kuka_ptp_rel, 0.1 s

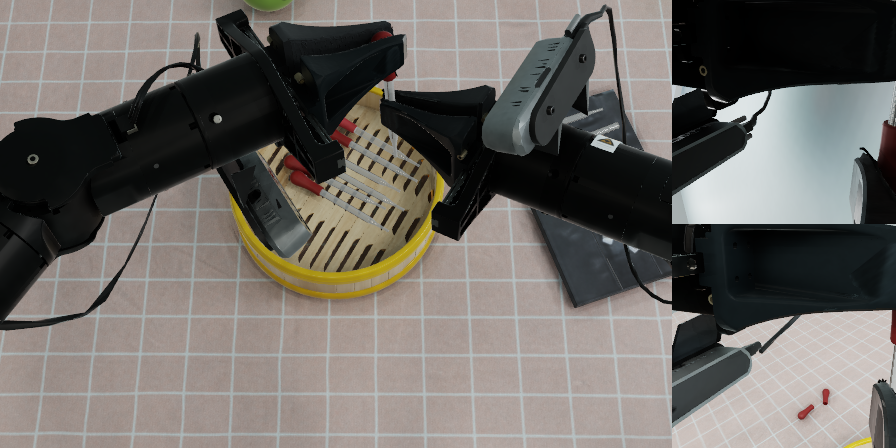R joints 27 66 -52 83 30 -78, 265 -34 332, 50 84 -20, 82 -54 -19, 5. L joints -33 75 -66 -89 30 -104, 281 -17 383, 44 -90 -8, 85 44 -28, 11. Camera -14 6 865, 35 1 -94, -3 -100 -2

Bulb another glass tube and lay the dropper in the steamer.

R: PTP_REL {A1 -0.06, A2 0.03, A3 -0.10, A4 -0.12, A5 0.08, A6 0.11}
R: GRIP(0.0)
L: GRIP(0.0)
